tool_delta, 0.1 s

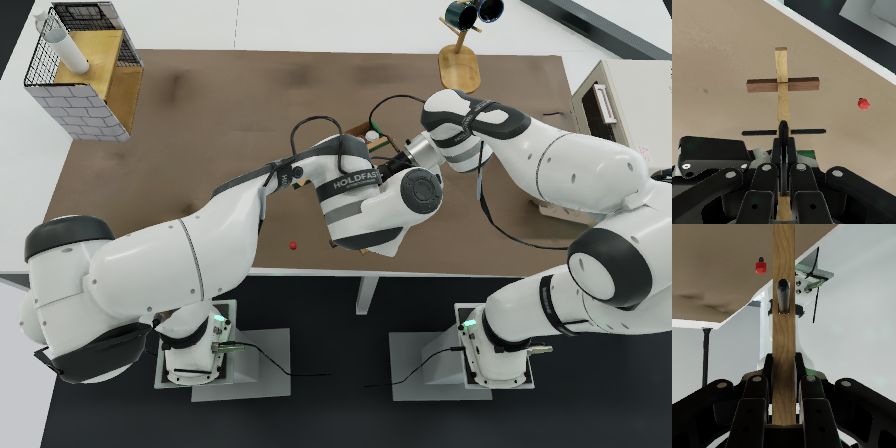R 49 889 447, -80 41 -44, 48 -1 -88, 19. L 73 848 387, -15 94 30, -89 1 -47, 7. Camera 1079, 0 92 40, 100 0 0

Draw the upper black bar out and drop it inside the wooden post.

R503491500500501500482 L539497483499503498493
